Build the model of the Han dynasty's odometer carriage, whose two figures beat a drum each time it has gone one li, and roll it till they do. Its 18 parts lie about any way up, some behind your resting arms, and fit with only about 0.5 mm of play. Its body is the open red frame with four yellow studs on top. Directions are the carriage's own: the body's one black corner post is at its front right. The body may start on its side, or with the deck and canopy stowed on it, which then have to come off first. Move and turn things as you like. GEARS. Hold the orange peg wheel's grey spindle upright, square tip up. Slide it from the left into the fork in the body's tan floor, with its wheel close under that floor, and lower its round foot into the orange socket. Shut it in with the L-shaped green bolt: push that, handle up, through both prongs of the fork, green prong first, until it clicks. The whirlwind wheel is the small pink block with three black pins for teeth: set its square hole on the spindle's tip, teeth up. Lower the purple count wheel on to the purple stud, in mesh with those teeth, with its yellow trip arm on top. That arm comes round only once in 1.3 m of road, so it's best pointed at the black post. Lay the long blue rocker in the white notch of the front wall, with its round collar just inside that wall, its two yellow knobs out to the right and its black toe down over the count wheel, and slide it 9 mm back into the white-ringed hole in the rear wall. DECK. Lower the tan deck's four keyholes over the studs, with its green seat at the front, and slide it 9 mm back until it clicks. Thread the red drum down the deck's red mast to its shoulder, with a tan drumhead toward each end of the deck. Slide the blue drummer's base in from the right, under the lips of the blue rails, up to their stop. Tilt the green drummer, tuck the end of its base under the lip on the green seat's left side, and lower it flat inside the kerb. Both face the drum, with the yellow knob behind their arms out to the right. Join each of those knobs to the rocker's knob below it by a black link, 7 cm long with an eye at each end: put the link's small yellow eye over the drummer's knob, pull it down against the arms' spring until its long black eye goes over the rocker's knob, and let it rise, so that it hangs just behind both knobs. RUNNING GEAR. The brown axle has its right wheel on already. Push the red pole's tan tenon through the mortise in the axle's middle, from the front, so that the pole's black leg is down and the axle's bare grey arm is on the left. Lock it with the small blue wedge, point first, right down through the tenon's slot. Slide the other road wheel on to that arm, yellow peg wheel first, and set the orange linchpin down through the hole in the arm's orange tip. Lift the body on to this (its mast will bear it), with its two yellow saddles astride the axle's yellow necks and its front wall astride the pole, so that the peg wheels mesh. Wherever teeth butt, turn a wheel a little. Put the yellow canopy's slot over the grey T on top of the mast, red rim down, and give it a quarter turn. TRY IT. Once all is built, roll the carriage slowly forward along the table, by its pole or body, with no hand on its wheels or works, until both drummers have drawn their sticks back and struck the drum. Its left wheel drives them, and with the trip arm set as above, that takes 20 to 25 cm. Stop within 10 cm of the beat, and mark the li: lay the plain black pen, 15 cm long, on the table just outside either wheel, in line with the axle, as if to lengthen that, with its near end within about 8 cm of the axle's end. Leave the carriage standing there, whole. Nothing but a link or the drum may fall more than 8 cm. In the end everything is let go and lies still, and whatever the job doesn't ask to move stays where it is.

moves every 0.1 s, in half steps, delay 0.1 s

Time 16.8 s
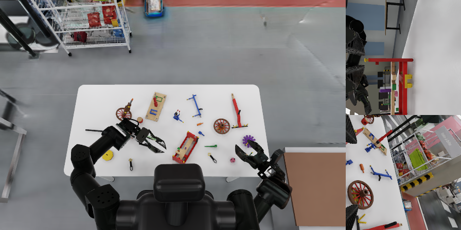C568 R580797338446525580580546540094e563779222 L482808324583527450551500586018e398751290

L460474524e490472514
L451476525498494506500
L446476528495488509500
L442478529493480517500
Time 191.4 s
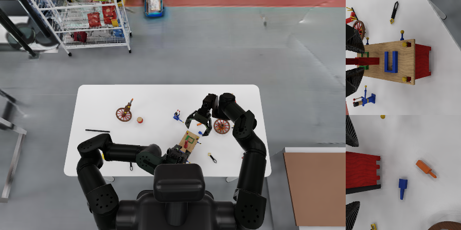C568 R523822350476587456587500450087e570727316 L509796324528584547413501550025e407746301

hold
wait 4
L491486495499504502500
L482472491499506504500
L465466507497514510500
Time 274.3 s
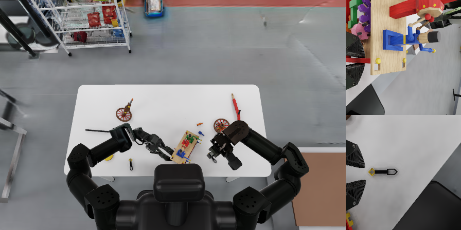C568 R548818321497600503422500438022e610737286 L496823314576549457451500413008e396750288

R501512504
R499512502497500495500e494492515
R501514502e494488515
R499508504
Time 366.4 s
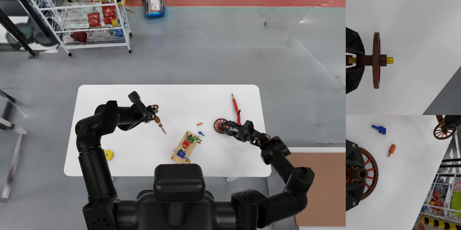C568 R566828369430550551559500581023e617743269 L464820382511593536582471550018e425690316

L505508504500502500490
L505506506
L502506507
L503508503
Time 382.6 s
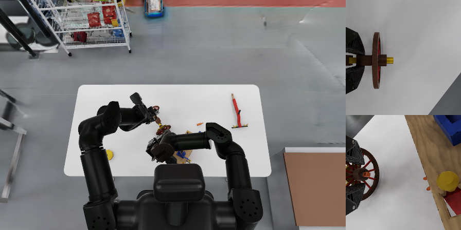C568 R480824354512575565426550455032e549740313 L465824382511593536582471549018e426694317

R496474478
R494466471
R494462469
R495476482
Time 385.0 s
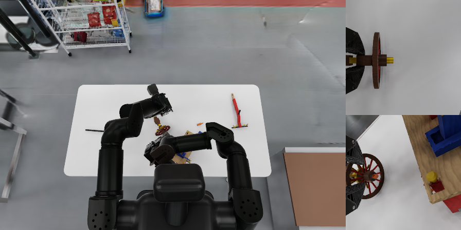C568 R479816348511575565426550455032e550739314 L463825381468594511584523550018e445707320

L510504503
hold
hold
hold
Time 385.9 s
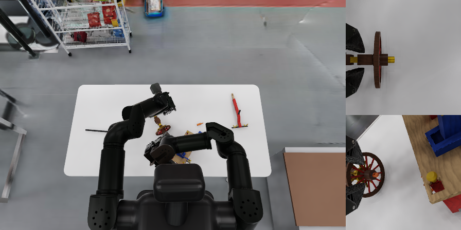C568 R479816348511575565426550455032e550739314 L464825382466594509583526549027e446712320

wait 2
L502492501
L504484499
L509472498
L513466498
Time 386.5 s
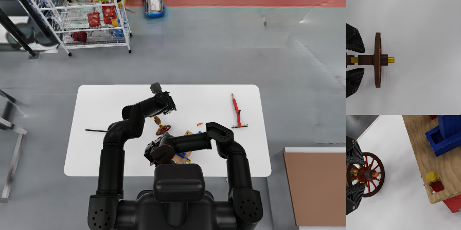C568 R479816348511575565426550455032e550739314 L465823382466594509583526549027e446710320

L518456497
L518452495
L511468499
L504488499e494500500
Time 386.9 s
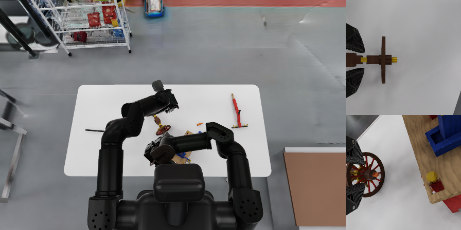C568 R479816348511575565426550455032e550739314 L468816381466594509583526549027e446705320

hold
L503502497
hold
hold
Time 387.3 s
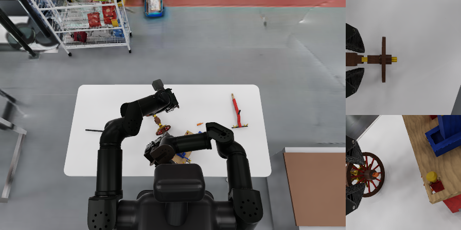C568 R479816348511575565426550455032e550739314 L468815381466594509583525549027e445705320

hold
R504482495
R507462490499502502500
R526444510500504508500
R546436530499506512500
R557444541499508512496
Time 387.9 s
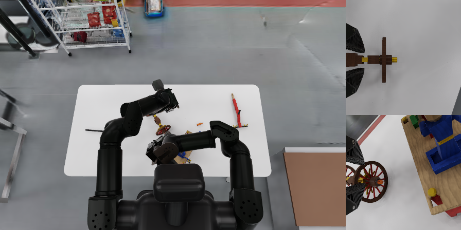C568 R483808348511576564424548456032e556736315 L468815381466594509583526549027e445705320

R552456538499506510500e564454508
R550464535500506508500e559454504
R556468537500506506500
R558476536500506508500
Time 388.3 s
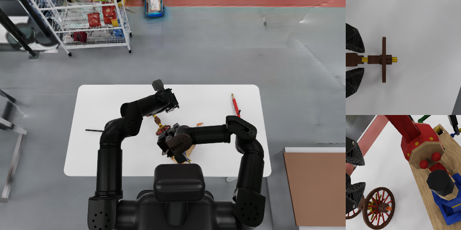C568 R494799356508577563418542460029e569728316 L468815381466594509583526549027e445705320

R558476536500506508500
R560478536500506508500
R563480535500506508500
R563484535500506508500
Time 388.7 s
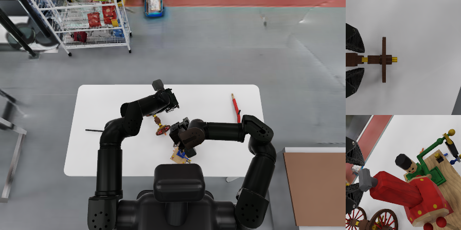C568 R506795363506578562414536463029e582723313 L468815381466594509583526549027e445705320

R563486533500504508500
R566490531500506508500
R568490530500506508500
R567494528500506508500
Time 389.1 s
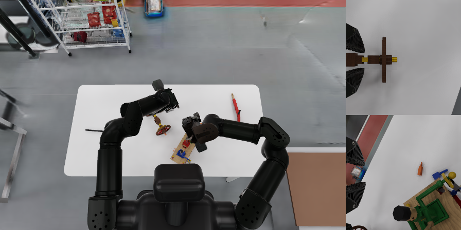C568 R521793370503579561410529467029e595720307 L468815381466594509583526549027e445705320

R569496526500506506500
R570500524500506506500
R571502522500506508500
R573506521498506508500
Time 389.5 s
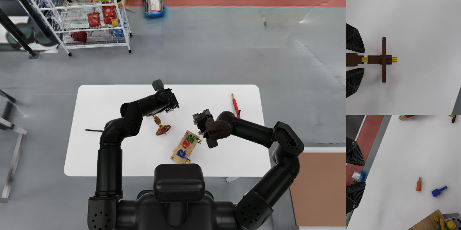C568 R532792374501579561408525470029e603718301 L468815381466594509583526549027e445705320

R574508519498506506500
R574510519500506506500
R573514515500506508500
R573518513498506508500e531510459
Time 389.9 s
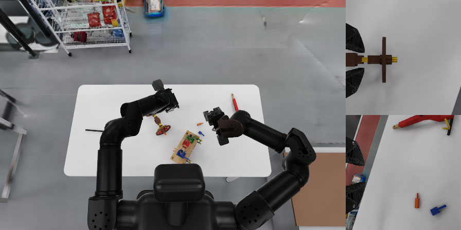C568 R546794378499580560406519473029e611717293 L468815381466594509583526549027e445705320

R574522509498506506500e528512462
R573524508498508508500
R573526506498508508500
R573526506498506506500
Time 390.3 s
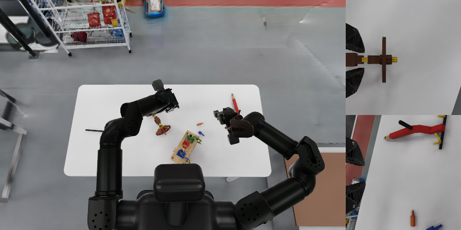C568 R560797380497580559404513477029e617718286 L468815381466594509583526549027e445705320

R572530502498506506500
R571534500498506506500
R570540497496506505500
R570542495496506507500
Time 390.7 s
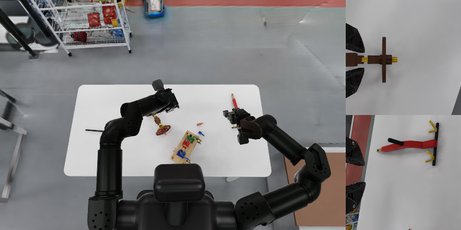C568 R574802382495580560402508480029e620718280 L468815381466594509583526549027e445705320

R568542497498506508500
R545530494
R533530493498504501500
R530532496499502504500
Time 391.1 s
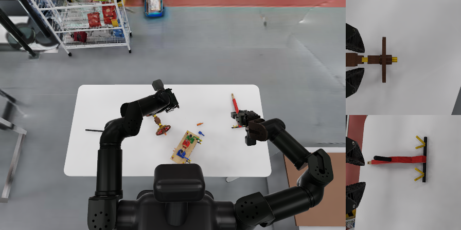C568 R585808382493580559401504484029e622718276 L468815381466594509583526549027e445705320

R537536494497504503500
R533530495
R520520497499502502500
R513522498
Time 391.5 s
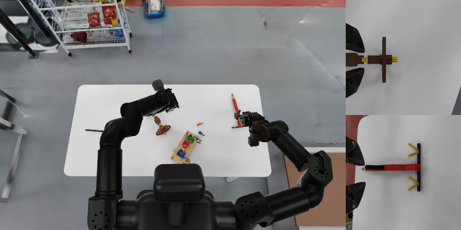C568 R590812382492580559401501486029e622719275 L468815381466594509583526549027e445705320

R511524497
R509522498
R504518499498500501500
R504518499
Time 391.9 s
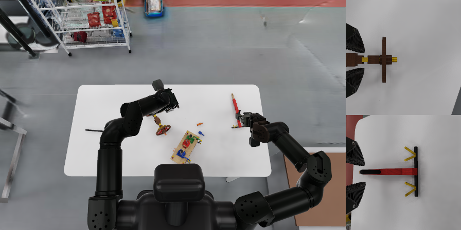C568 R592815382492580559401500487029e622720275 L468815381466594509583526549027e445705320

R506520500
R504518499
R503514497
R501508496e499512498
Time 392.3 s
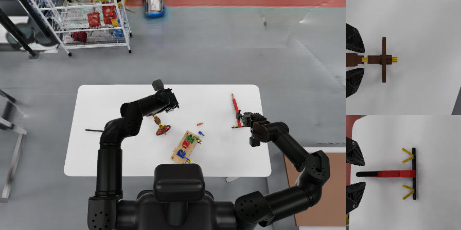C568 R594817383492580559401500487029e622721276 L468815381466594509583526549027e445705320

R499508496
R499504498
R499504498
R499504498
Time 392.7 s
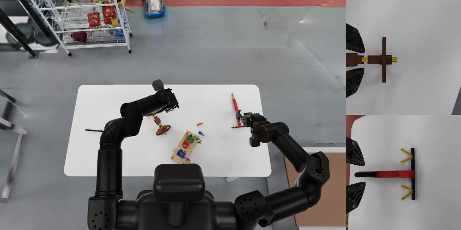C568 R594818383492581559401500487029e622722276 L468815381466594509583526549027e445705320

hold
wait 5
R497514510
R496528520
R493536523
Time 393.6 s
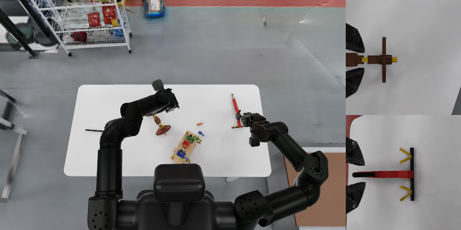C568 R593820384492581559401500486029e621723277 L468815381466594509583526549027e445705320

R497536518
R498532514
R500518508
R500514506
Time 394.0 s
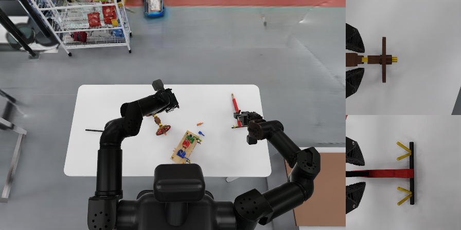C568 R592825388492581559401500486029e617727281 L468815381466594509583526549027e445705320

R500514508
R498516508
R498516506
R499512504
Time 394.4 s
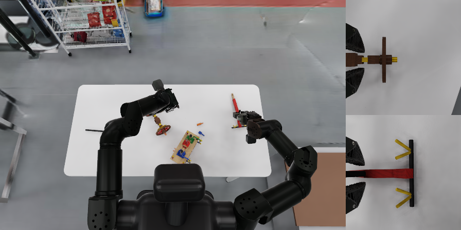C568 R592828390492581559401500487029e616728283 L468815381466594509583526549027e445705320

R499512504
R500512506
R500512506
R499506502498500499471
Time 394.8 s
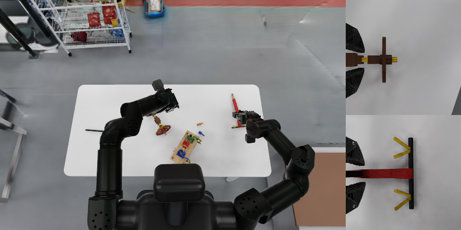C568 R592830391492581559401500487029e615729285 L468815381466594509583526549027e445705320

R500502500498500499471
R500500500500500500480
R500500500500500500488
R500500500500500500487
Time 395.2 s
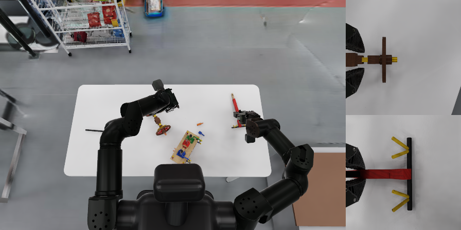C568 R592831391492581558401500486014e614730285 L468815381466594509583526549027e445704320

R500500500500500500487
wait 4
R500494500 L509482498499500498500
R500490500 L518464495500498494500
R500480500 L535448495503494482500
R502474501 L546442492506492473500
R503478503 L530462496504496480500
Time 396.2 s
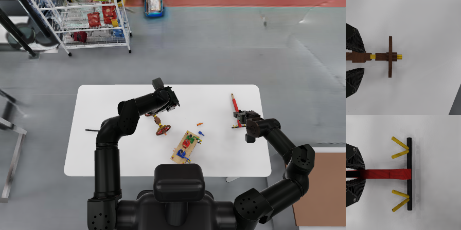C568 R592829390492581557401500486014e615728285 L473808379474596509584518552027e441699320

R499470502501502502490 L533466493504496478500
R496458499500504506490 L548462487504492470500
R490442497498510516490 L555452489506490464500e437478488
R485436494495516524490 L558456487507492462500e437488488
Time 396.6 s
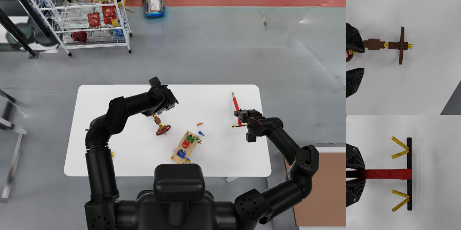C568 R590821389489582556401494490014e617725283 L482799378495599512582498557027e431692318

R479436488494520527490 L558464486505492462500
R475440485494520527490 L558464486504492464500
R472446482494520529490 L558466487504490464500
R470448481494520529490 L556468487504490464500
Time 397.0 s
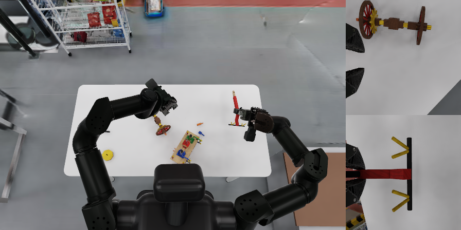C568 R585811386481582555403476503014e620722279 L493793376517597515576477561027e422691315

R470452481494520529490 L556470487506490464500
R469458479492520529490 L556474485506490464500
R469460477492520529490 L557476483504492464500
R469460479494520529490 L556478485504492464500
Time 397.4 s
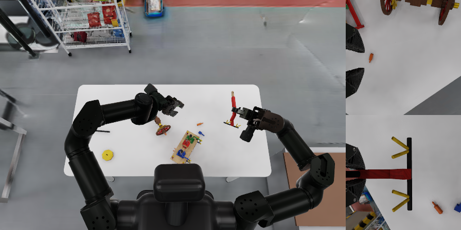C568 R577801381470579553414454520014e623719273 L506786373543587522561454565027e413694313

R469464477494520529490 L556480487504490464500
R467466476492520529490 L556480487504490464500
R467466476492520529490 L555482489504492464500
R465466477492520529490 L557484489504492464500
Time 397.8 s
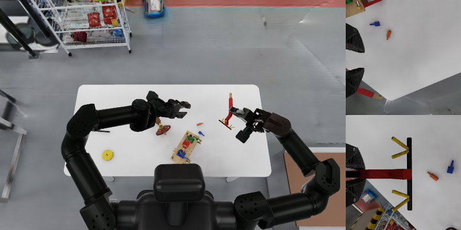C568 R571794378462575554428440533014e625718268 L516782372561574528544439566027e409699312

R465470475492520529490 L559488490502490463500
R465470475492520529490 L561492490502490465500
R465470477492518529490 L556498495503492470500
R462470479494518529490 L553500497502494471500
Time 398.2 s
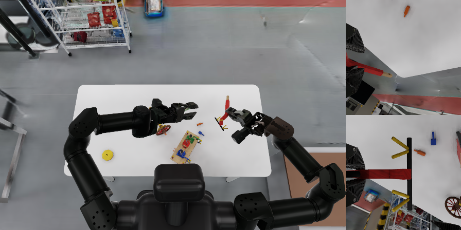C568 R564787373455570556448429547014e627715263 L528779371575556535522428566027e408708312

R462472481494520529490 L545506503502496480500
R462476479491520531490 L540512507501498490500
R462478481491518531490 L523506507
R464480481492520529490 L508500502e504514501
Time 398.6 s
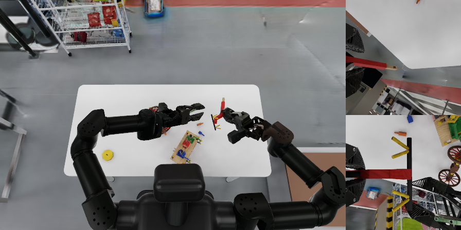C568 R556781370448562560472422557014e628714259 L536780372580546538512426566027e412715314

R461484485492520529490 Le497510497
R460488486492516527490
R476494491493510517490
R481498494494508513490
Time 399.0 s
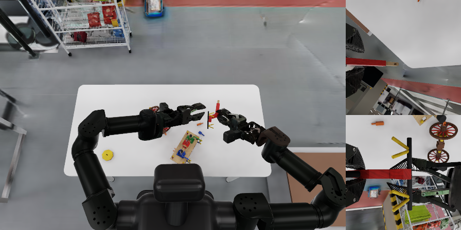C568 R548778368445554563496423563014e628713257 L537780372581545538511425566027e412716314

R479498500496510513490
R477500500496508513490
R484500498498504508490
R491504502499502504490
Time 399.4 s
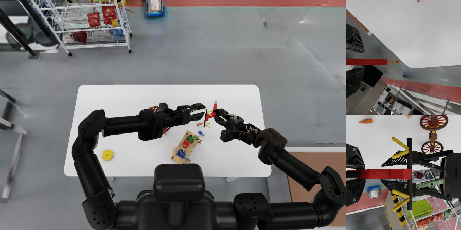C568 R545777368444551565506424565014e628714258 L537780372581546538511425566027e412716314

R489506503
R488508505499502504490
R490506507
R490506505499502504490
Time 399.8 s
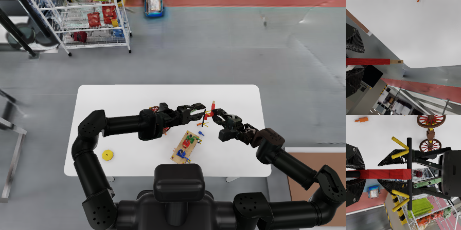C568 R543777369444550566508424565014e628715260 L537780372581546538511425566027e412716314

R495504503
hold
hold
hold
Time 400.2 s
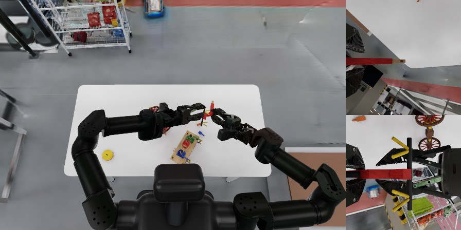C568 R542778369444550566510425565014e628716261 L537780372581546538511425566027e412716314

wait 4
L510508507
L521514512
L530516513
L528514512
L524512511
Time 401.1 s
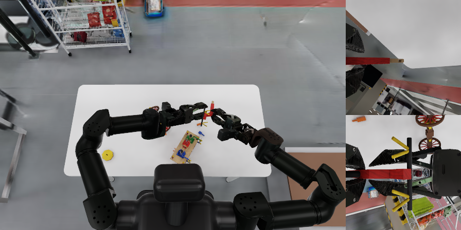C568 R542778369444550566510425565014e628716261 L540783375580546538511425566027e416718315

L515506506
L513504504
L513506506
L515506504
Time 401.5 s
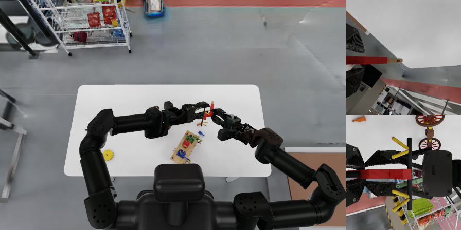C568 R542778369444550566510425565014e628716261 L543784376580546538511425566027e419719316

L513506504
L514504502
L514506502
L510502503500500500473
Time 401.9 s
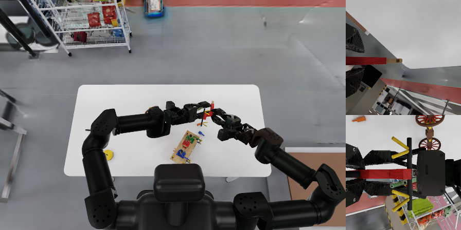C568 R542778369444550566510425565014e628716261 L545786377580546538511425566027e422721317

L506500500500500500473
L504498499501500498481
L502500499500500500487
L502500499500502500487
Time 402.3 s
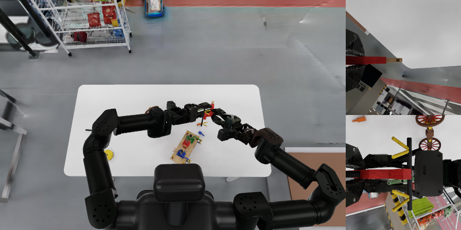C568 R542778369444550566510425565014e628716261 L546786377580546538511425566014e423721317

L502500499500502500487
hold
hold
hold
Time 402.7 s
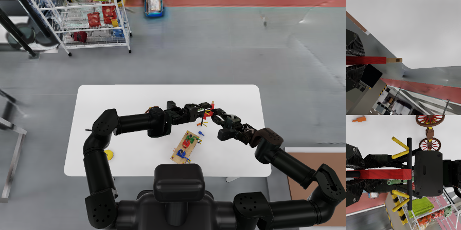C568 R543778369444550566510425565014e628716261 L546786378581546538511425566014e423721317

hold
R500500500500500500514
R500500500500500500509
R500500500500500500507
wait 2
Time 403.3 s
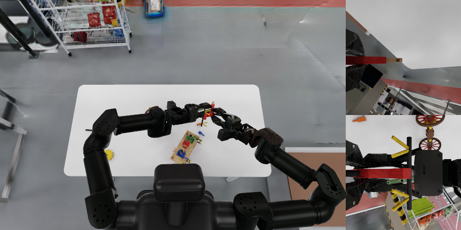C568 R543778369444550566510425565021e628716260 L546786377581546538512425566014e423721317

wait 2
R504496495
R507492490
R515488485
R517486484
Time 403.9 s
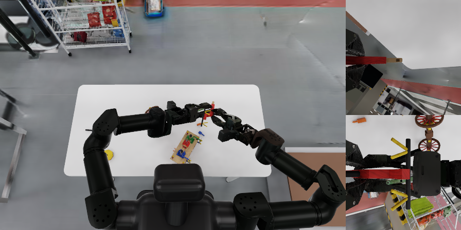C568 R543777367444550566510425565021e628714258 L546786377581546537512425566014e423721317

R520484483
R520486483
R516488488
R512490489
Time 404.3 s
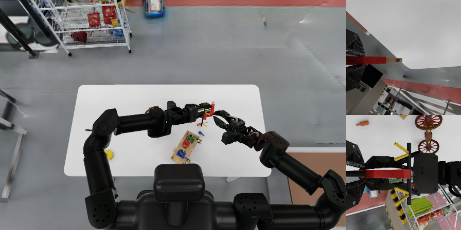C568 R547775364444550566510425565021e629711254 L546786377581546537512425566014e423721317

R511490491
R510492493
R510492493
R509492490
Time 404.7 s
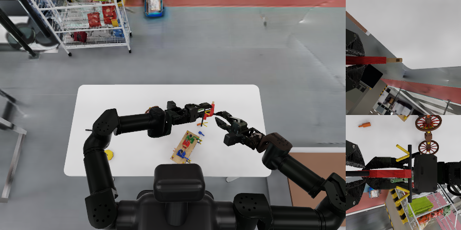C568 R548773362444550566510425565021e629710252 L546786377581546537512425566014e423721317

R511492491
R507494496
R504496499
hold
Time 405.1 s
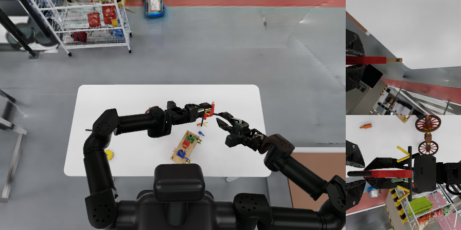C568 R549772361444550566510425565021e629708249 L546786377581546537512425566014e422721317

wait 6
R507492490501496496500 L483492495
R512484479502494494500 L466484488
R508484479505488491500 L448478485
R497488482506480487500 L438476482
